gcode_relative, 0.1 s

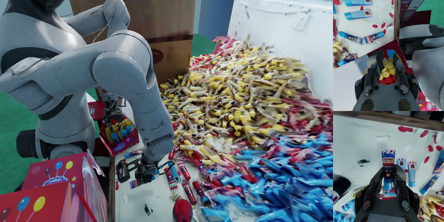R 238 -324 63, -33 1 -94, -5 100 3, 21. L 163 -55 133, -2 -46 -89, -100 4 1, 23. Camera 213 -747 735, 24 76 -60, 95 -30 0

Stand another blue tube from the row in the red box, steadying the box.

T1 G91 G1 X-0.4 Y4.3 Z10.4 A1.9 B-0.8 C2.7 S10.1
T2 G91 G1 X0.6 Y-3.0 Z14.5 A-0.6 B0.5 C0.0 S34.2
